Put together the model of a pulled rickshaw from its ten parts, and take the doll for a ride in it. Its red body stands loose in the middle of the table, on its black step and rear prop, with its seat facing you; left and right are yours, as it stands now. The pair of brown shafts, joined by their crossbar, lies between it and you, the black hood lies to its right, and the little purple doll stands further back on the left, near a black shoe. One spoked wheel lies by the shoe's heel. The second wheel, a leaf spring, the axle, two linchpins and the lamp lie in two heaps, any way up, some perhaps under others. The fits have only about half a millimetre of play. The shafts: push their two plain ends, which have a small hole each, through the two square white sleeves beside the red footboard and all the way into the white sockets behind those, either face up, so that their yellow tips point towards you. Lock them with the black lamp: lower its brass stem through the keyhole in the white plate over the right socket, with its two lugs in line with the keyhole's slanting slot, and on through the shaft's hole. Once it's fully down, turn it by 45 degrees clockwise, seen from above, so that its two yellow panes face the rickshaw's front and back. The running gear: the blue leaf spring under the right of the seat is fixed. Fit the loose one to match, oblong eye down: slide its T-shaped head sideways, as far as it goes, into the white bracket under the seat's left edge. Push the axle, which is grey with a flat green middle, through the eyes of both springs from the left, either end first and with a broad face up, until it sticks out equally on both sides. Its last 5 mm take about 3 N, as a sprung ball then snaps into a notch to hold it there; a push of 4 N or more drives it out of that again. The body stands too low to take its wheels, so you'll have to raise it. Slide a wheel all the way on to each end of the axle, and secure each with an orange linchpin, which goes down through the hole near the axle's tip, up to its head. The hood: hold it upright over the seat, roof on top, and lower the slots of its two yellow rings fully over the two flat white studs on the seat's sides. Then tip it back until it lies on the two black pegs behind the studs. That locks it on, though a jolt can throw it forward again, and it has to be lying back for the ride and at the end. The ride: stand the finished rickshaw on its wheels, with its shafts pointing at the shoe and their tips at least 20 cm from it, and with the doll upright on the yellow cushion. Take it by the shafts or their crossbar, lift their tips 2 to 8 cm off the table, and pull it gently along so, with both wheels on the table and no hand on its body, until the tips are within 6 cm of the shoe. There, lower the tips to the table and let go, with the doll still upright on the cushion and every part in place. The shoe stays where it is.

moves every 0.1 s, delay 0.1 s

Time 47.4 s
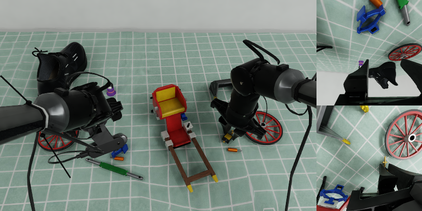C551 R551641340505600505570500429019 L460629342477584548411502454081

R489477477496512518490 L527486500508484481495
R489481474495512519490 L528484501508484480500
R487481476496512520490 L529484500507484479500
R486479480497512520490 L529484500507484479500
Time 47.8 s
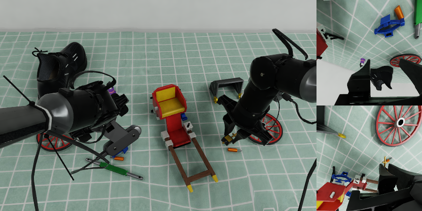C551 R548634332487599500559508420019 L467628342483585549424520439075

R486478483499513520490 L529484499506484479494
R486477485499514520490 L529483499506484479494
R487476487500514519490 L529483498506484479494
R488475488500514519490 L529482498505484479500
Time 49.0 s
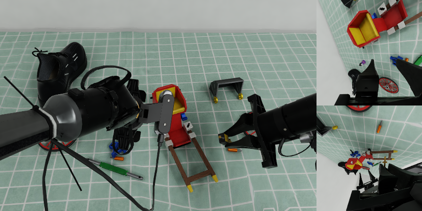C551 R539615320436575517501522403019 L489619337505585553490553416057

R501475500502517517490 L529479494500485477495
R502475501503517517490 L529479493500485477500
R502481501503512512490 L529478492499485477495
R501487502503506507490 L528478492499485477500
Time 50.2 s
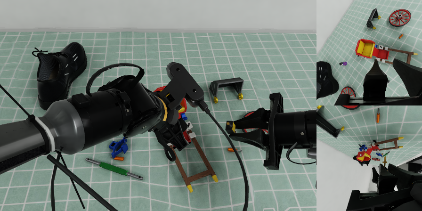C551 R540607320428560534474522406019 L509609329527581551559528424041

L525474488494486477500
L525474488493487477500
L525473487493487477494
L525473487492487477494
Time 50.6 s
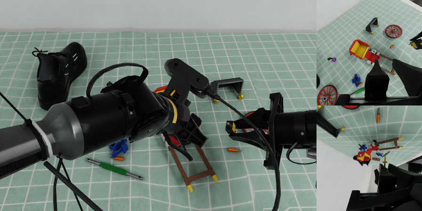C551 R540606320428560534474522406019 L515605325535579550575509434038

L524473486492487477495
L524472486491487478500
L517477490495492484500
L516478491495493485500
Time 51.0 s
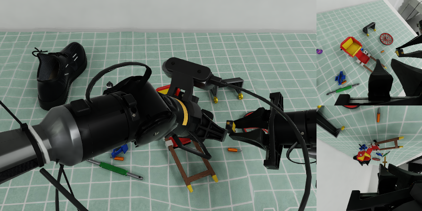C551 R539606320427560534474522406019 L522600320544577547584484449031

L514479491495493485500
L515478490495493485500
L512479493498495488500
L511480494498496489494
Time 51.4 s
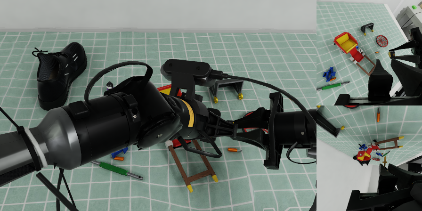C551 R539606320427560534474522406019 L525598318548575546586471458031

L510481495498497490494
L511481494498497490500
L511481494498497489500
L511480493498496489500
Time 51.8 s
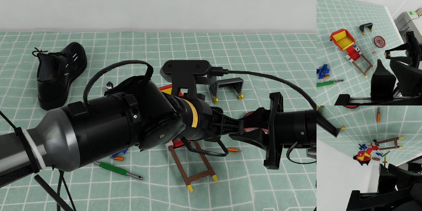C551 R539606320427560534474522406019 L527596316550574545586465462025

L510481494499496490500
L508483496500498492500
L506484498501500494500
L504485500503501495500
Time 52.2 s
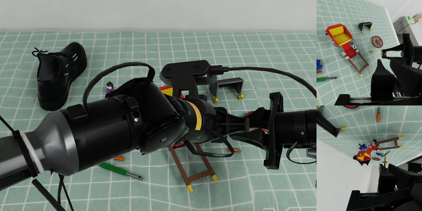C551 R539606320427560534474522406019 L529595314552573544585458469025

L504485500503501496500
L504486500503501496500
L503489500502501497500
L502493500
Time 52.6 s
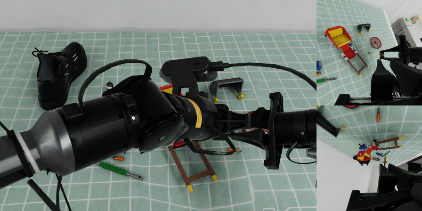C551 R539606320427560534474522406019 L529592314554571545584456468025

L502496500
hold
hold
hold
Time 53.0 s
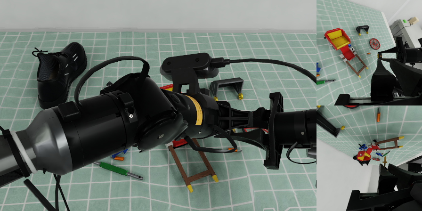C551 R539606320427560534474522406019 L530591315556570545583455467025

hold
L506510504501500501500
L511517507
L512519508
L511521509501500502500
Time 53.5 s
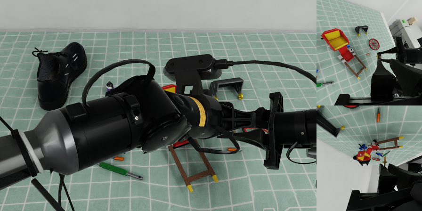C551 R539606320427560534474522406019 L531591315556569545583455466025

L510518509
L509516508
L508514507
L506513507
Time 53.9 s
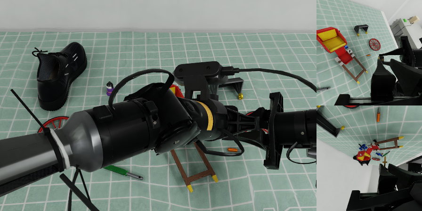C551 R539606320427560534474522406019 L535597318556569546583456465025

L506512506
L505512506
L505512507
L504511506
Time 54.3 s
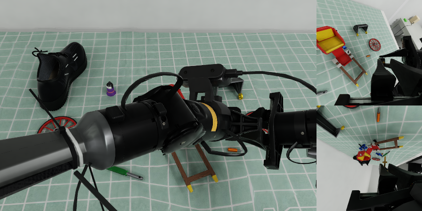C551 R539606320427560534474522406019 L537599319556569546583456465025

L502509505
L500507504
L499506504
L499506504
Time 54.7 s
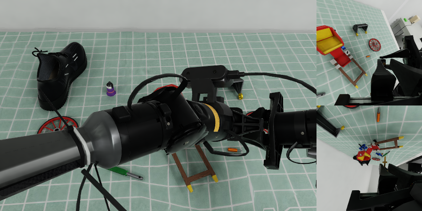C551 R539606320427560534474522406019 L538600319556569546583456465025

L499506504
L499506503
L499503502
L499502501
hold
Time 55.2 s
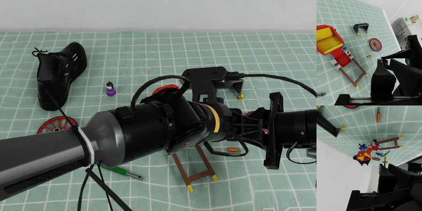C551 R539606320427560534474522406019 L538601320555570546583457466025

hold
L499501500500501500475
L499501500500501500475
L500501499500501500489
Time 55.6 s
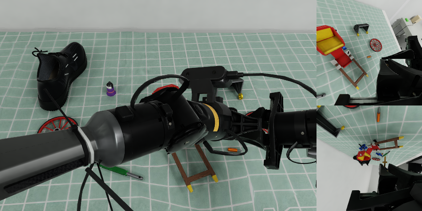C551 R539606320427560534474522406019 L538601320555570546583457466012

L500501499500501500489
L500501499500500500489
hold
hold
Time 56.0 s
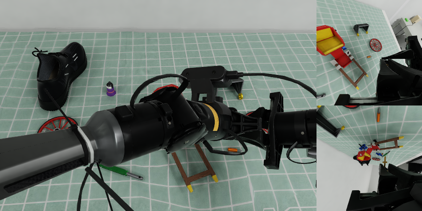C551 R539606320427560534474522406019 L538601320555569546583456466012

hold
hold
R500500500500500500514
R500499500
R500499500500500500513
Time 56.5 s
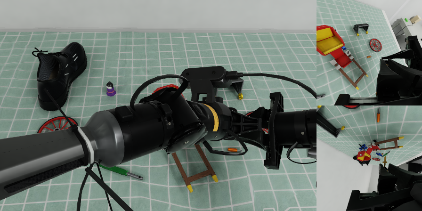C551 R540606320427560534474522406026 L538602320555569546583456466012

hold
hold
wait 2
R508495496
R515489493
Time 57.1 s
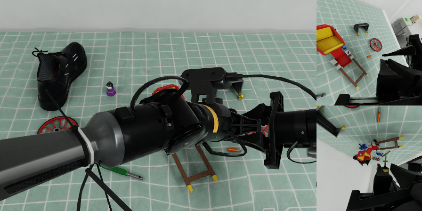C551 R539606320427560534474522406033 L538602320555570546583457466012

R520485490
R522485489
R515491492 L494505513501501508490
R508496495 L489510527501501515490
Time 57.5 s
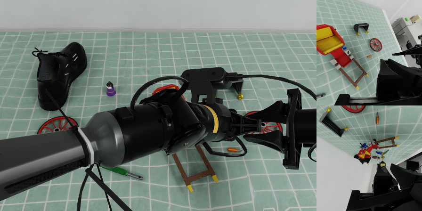C551 R545601317427559535473522406033 L538602320555570546583457466012

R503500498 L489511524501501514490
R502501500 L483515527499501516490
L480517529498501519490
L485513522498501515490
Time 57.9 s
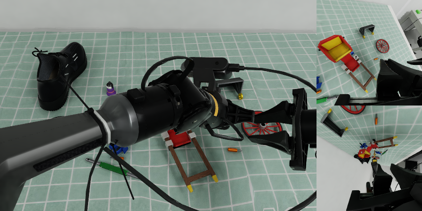C551 R547600316427559534474522406033 L535604328544577546588471463012

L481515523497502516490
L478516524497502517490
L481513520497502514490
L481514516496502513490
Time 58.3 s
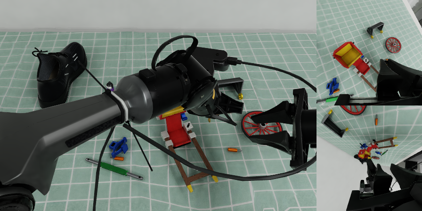C551 R547600316427559534474522406033 L529608336531584544591486462012

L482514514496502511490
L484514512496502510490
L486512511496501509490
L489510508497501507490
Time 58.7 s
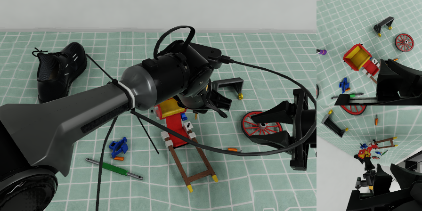C551 R547600316427559534474522406033 L524612341522588541592496460012

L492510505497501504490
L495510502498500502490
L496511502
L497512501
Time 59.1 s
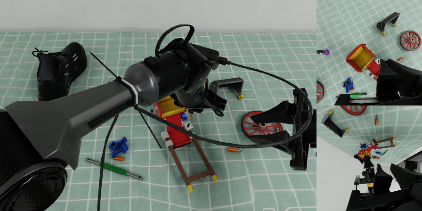C551 R547600316427559534474522406033 L523614343518590540591499459012

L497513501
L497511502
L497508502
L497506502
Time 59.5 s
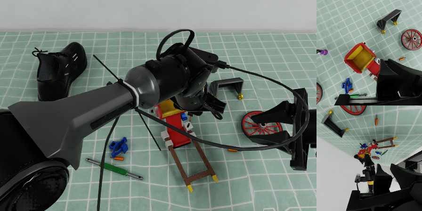C551 R547600316427559534474522406033 L523617343518590539591499459012

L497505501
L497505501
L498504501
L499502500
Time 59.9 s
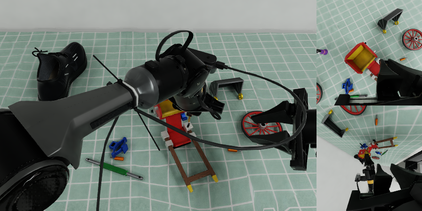C551 R547600316427559534474522406033 L522617343518590539591500459012

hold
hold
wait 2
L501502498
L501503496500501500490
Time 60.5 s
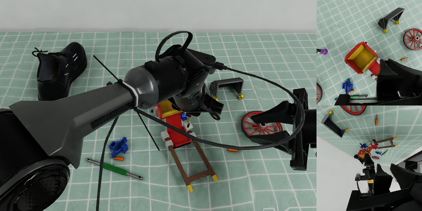C551 R547600316427559534474522406033 L522618343518590539591500459012

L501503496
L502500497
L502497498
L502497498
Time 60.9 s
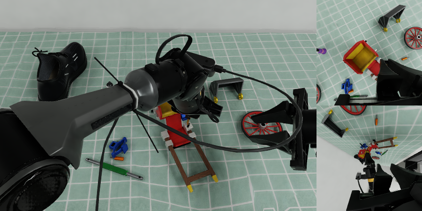C551 R547600316427559534474522406033 L521619343518591538591500459012

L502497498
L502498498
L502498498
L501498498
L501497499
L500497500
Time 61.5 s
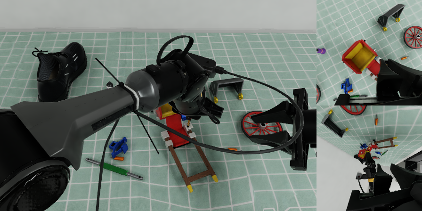C551 R547600316427559534474522406033 L522620342518591538591500458012

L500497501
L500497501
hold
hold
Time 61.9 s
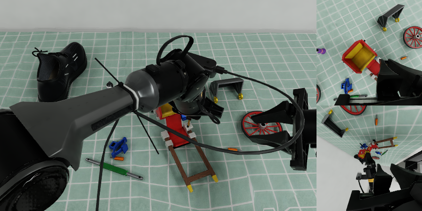C551 R547600316427559534474522406033 L522619342518591538591500458012

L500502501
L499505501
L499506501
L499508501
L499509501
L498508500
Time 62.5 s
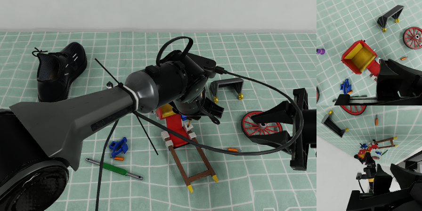C551 R547600316427559534474522406033 L522620342519590539591499459012

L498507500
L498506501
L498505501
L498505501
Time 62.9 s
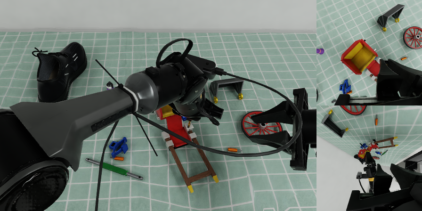C551 R547600316427559534474522406033 L522621342519590539591499459012

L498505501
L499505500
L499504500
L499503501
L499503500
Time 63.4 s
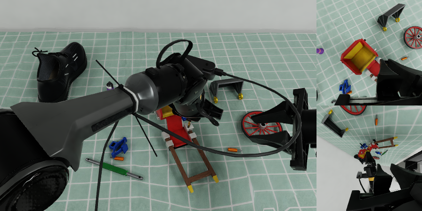C551 R547600316427559534474522406033 L522621342519590539591499459012

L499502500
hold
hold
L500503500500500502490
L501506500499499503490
